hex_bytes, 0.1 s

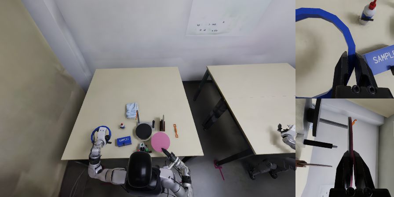R 103 944 253, -74 -20 65, -8 -92 -38, 5. L -331 939 351, 12 74 67, 99 0 -17, 12. Camera 1072, -1 79 62, 100 2 0

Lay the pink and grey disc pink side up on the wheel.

7D38568A98118B4747FFF800800800800800800FFF
